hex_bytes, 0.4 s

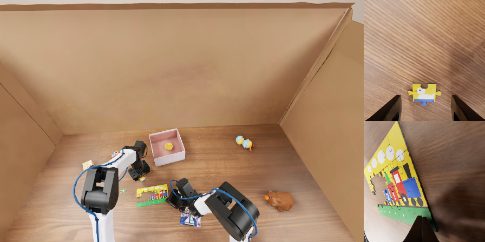R -81 895 301, -70 68 23, 64 73 -24, 2. L -235 881 424, 0 100 0, 77 1 63, 45. Camera 909, -1 72 70, 100 1 0

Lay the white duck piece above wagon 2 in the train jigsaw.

800800800800800800F817FC804833800800800843
